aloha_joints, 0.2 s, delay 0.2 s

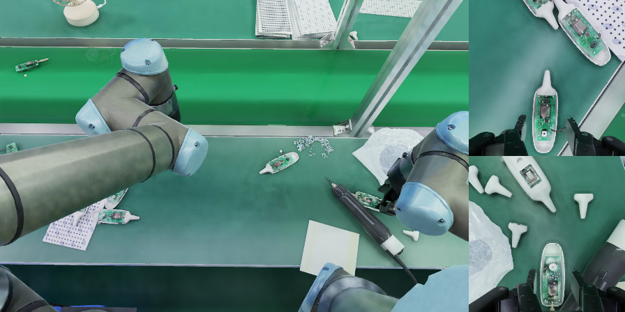R joints 56 -100 146 -137 -90 -101, 323 -356 49, 0 0 -100, -93 37 0, 44. L joints 59 -77 122 -135 -91 28, 471 166 51, 0 0 -100, 86 51 0, 49. Camera 73 2 770, 45 0 -89, 1 -100 0
[1.027, -1.346, 2.121, -2.350, -1.584, 0.496, 0.56, 0.982, -1.742, 2.543, -2.388, -1.574, -1.766, 0.50]

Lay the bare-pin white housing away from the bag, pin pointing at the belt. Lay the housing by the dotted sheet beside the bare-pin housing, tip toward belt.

[1.034, -1.283, 2.167, -2.458, -1.584, 0.502, 0.57, 0.960, -1.630, 2.592, -2.549, -1.574, -1.787, 0.50]
